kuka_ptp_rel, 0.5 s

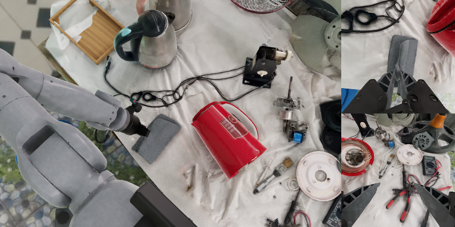R joints -53 10 -7 -130 76 0 -22, 267 -299 161, 58 14 -80, 25 -97 1, 78. L joints 94 -7 -30 -118 -110 8 19, 184 233 60, 22 -32 -92, 21 -91 37, 9. Camera 89 14 1174, 18 17 -97, 68 -73 0

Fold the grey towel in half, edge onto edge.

L: PTP_REL {A1 -0.29, A2 -0.24, A3 -0.10, A4 0.83, A5 -0.55, A6 1.16, A7 -0.44}
L: GRIP(0.0)
